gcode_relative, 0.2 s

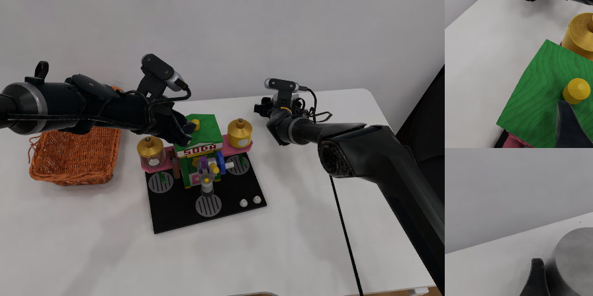R 652 -245 31, 84 -22 -49, -26 -97 -1, 54. L 430 25 228, 44 -55 -71, -78 -63 0, 27. Camera 8 -5 695, 60 -7 -80, -11 -99 0

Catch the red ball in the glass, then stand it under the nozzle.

T1 G91 G1 X0.3 Y0.2 Z6.5 A0.0 B0.2 C0.0 S12.8
T2 G91 G1 X0.0 Y0.0 Z0.0 A0.0 B0.0 C0.0 S26.4
